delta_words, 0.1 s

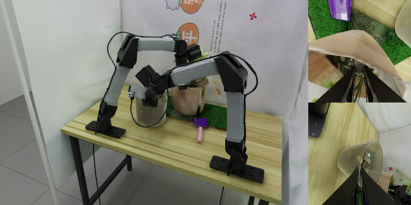R -35 522 1001, -27 65 71, 12 -71 69, 7. L 161 524 1161, 18 96 20, -98 18 4, 20. Camera 676, 0 47 88, 100 0 0

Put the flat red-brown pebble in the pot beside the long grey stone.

R right 1 down 2 tipnear 1 tipright 1 close 5 L open 13
